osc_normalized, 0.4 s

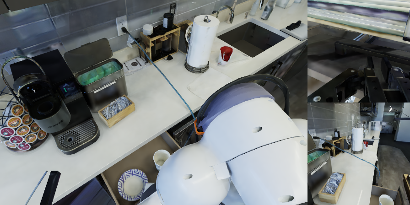R 135 197 124, 18 -45 -87, -3 89 -46, 19. Camera 5 335 1021, 54 -34 -77, -53 -85 0

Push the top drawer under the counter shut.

[0.000, 0.013, 0.006, 0.003, 0.000, -0.008, 0.58]
